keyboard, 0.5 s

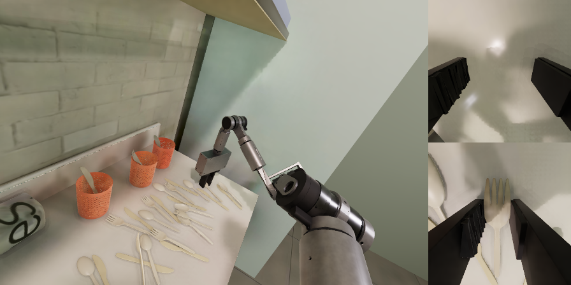R 138 562 691, 0 100 0, 72 0 69, 26. L -450 534 -238, 18 96 -20, -67 27 69, 72. Base. Head -50 36. Camera 575, 15 46 88, 95 -30 0

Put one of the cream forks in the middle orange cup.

R> r16 s1 x3 L> x1
